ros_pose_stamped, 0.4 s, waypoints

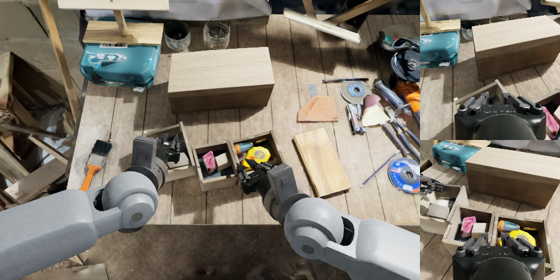R 544 -89 130, 64 31 -70, 43 -90 0, 23. L 619 96 129, 73 -14 -67, -19 -98 0, 25. Camera 295 -6 858, 39 0 -92, 1 -100 0
right_pose: {position: {x: 0.5440, y: -0.0893, z: 0.1304}, orientation: {x: -0.900, y: -0.204, z: -0.375, w: 0.085}}
right_gripper: {position: 0.0232}
left_pose: {position: {x: 0.6187, y: 0.0965, z: 0.1294}, orientation: {x: 0.911, y: -0.088, z: 0.402, w: 0.037}}
left_gripper: {position: 0.0246}

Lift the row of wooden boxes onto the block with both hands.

right_pose: {position: {x: 0.5739, y: -0.1431, z: 0.1293}, orientation: {x: -0.909, y: -0.164, z: -0.376, w: 0.066}}
right_gripper: {position: 0.0270}
left_pose: {position: {x: 0.5969, y: 0.1217, z: 0.1297}, orientation: {x: 0.914, y: 0.012, z: 0.404, w: -0.005}}
left_gripper: {position: 0.0284}
